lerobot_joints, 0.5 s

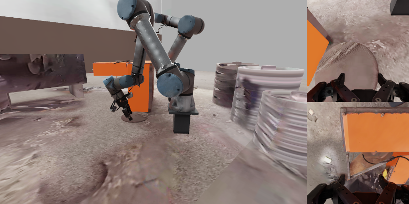R joints 44 -127 111 -94 -70 -42, 371 -384 562, 47 1 -88, 0 100 1, 88. L joints 61 -57 132 -149 -110 -34, 337 180 24, -39 -18 -90, -18 98 -12, 88. Camera 128 1172 453, 5 -95 -30, -100 -5 0
{"right_j1.pos": 43.9, "right_j2.pos": -126.5, "right_j3.pos": 110.5, "right_j4.pos": -93.6, "right_j5.pos": -70.0, "right_j6.pos": -42.0, "right_grip.pos": 100, "left_j1.pos": 61.0, "left_j2.pos": -56.7, "left_j3.pos": 131.8, "left_j4.pos": -148.9, "left_j5.pos": -110.5, "left_j6.pos": -34.2, "left_grip.pos": 100}

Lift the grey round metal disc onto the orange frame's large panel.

{"right_j1.pos": 43.9, "right_j2.pos": -126.5, "right_j3.pos": 110.5, "right_j4.pos": -93.6, "right_j5.pos": -70.0, "right_j6.pos": -42.0, "right_grip.pos": 100, "left_j1.pos": 59.3, "left_j2.pos": -57.8, "left_j3.pos": 137.1, "left_j4.pos": -159.6, "left_j5.pos": -106.9, "left_j6.pos": -36.9, "left_grip.pos": 100}
